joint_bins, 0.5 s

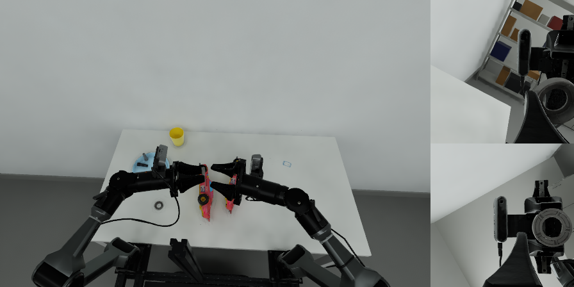R joints 38 57 -59 68 38 48, 161 -23 436, 29 95 -12, -45 2 -89, 55. L joints -22 60 -55 -94 58 65, 169 25 430, 18 -98 1, -88 -15 45, 37. Camera -134 -39 1023, 57 3 -82, 5 -100 -1

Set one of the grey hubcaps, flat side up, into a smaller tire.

128 129 128 128 128 128 141 128 128 128 128 128 128 65
